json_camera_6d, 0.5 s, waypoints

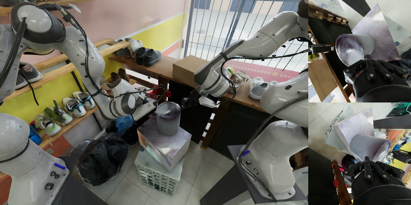R 185 40 881, -57 62 54, -78 -18 -60, 0. L 3 75 859, 55 49 68, -79 57 23, 0. Camera 624, -2 -73 -69
{"right": {"position": [0.185, 0.040, 0.881], "rotation": [0.276, 0.762, -0.586, -0.777, -0.182, -0.602], "gripper": 0.000}, "left": {"position": [0.003, 0.075, 0.859], "rotation": [0.275, 0.663, -0.696, -0.791, 0.567, 0.228], "gripper": 0.000}}

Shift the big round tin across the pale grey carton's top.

{"right": {"position": [0.178, 0.037, 0.882], "rotation": [0.282, 0.761, -0.585, -0.770, -0.184, -0.611], "gripper": 0.000}, "left": {"position": [-0.002, 0.077, 0.860], "rotation": [0.270, 0.659, -0.702, -0.794, 0.565, 0.225], "gripper": 0.000}}
